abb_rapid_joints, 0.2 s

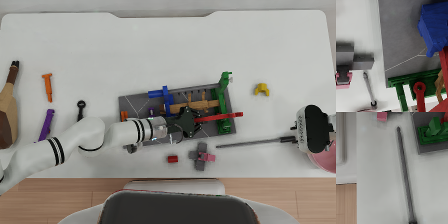R joints 17 55 -125 -102 80 65 -60, 234 -345 136, 2 10 -100, 100 0 2, 31. L joints -34 -102 157 72 17 12 -223, 286 -85 115, 21 -85 -49, 97 12 21, 12. Camera 145 3 861, 22 1 -98, -2 -100 -2
T_ROB_R: MoveAbsJ [16.8,54.9,-125.5,-102.4,79.6,65.1,-60.0], vmax, fine, tool0;
T_ROB_R: g_MoveTo 31.4;
T_ROB_L: MoveAbsJ [-34.1,-102.1,157.4,72.0,16.6,11.9,-223.0], vmax, fine, tool0;
T_ROB_L: g_MoveTo 12.0;

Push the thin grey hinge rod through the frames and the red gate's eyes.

T_ROB_R: MoveAbsJ [18.1,55.9,-127.4,-100.9,77.2,65.8,-60.9], vmax, fine, tool0;
T_ROB_R: g_MoveTo 31.3;
T_ROB_L: g_MoveTo 6.4;
